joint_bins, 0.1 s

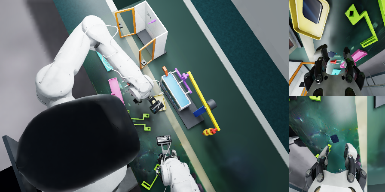R joints 40 -55 -69 -129 -1 9 24, 270 -162 107, 9 24 -97, 95 -32 0, 50. L joints 16 -46 13 -110 29 -2 -68, 293 168 45, 0 0 -100, -96 -27 0, 48. Camera 187 -75 1213, 10 21 -97, 90 -45 0

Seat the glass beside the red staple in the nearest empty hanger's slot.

128 128 128 128 128 128 128 104 125 133 131 128 135 111 133 104
